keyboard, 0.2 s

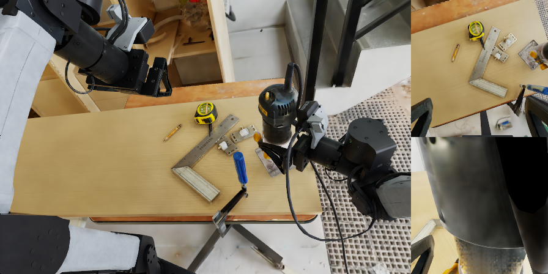R 70 485 377, -76 6 64, 64 2 76, 98. L -179 312 386, 18 90 41, 93 -3 -36, 98. Camera 617, -15 77 62, 98 19 0

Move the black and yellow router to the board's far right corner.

R> d1 w2 x42
